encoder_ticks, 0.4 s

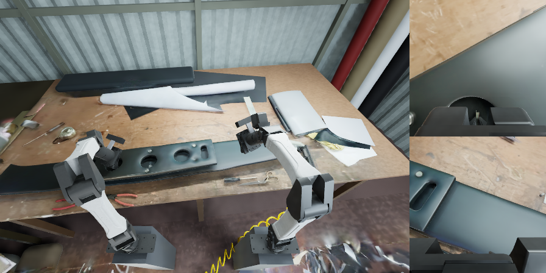R joints 11 95 84 -47 -11 -16, 380 -213 169, 48 28 -83, 50 -87 0, 38. L joints 27 111 83 -51 13 46, 337 469 60, 26 -12 -96, -35 -94 2, 3. Camera -110 -13 872, 63 1 -77, 0 -100 0
2173,3133,3009,1513,1928,1866,38,2358,3311,2992,1464,2196,2573,3

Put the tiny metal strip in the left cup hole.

2173,3133,3009,1513,1928,1866,41,2360,3309,2992,1469,2198,2574,16
